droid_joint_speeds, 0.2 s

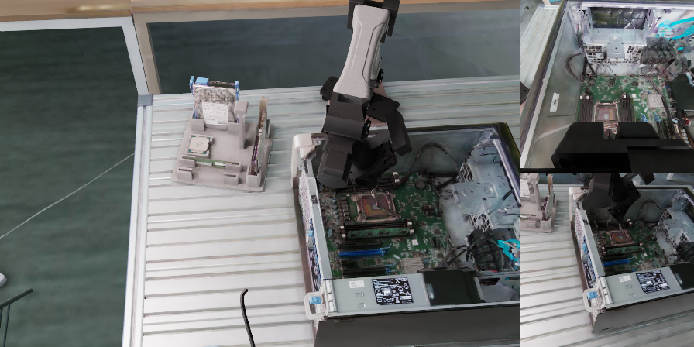R joints 14 113 91 -84 -38 -116, 303 149 115, -35 54 -77, 83 56 2, 0. Camera 1035 308 1119, -51 -30 -80, -50 86 0

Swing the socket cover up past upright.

[0.06, 0.01, -0.15, 0.17, -0.02, 0.05, 1.00]
